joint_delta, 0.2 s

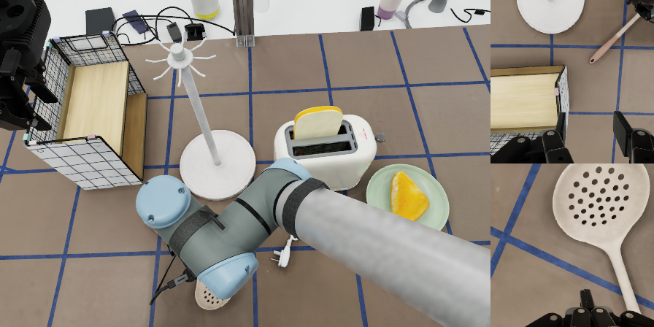R joints 134 -68 106 -128 -92 197, 320 113 72, 0 0 -100, -45 89 0, 0. L joints -85 -84 -86 -98 90 94, 458 301 413, 0 0 -100, -100 -2 0, 48. Camera 173 -21 803, 42 4 -90, -2 -100 -6

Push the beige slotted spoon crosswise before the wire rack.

R507498504499500520501 L500500500500500500501
